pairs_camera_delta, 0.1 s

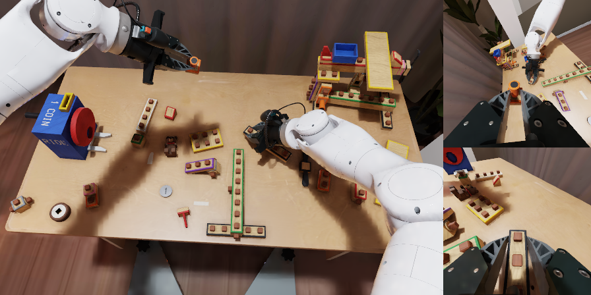R 92 -48 923, -56 -6 82, 62 -70 37, 31. L -72 -190 663, 74 14 66, -16 99 -3, 14. Camera 829, 0 -47 -88

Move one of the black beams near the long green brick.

R: position x=-1 y=+4 z=+7 rotation rx=+0.0 ry=-0.1 rz=+0.0 grip=-31 | L: position x=+0 y=+0 z=+0 grip=-14
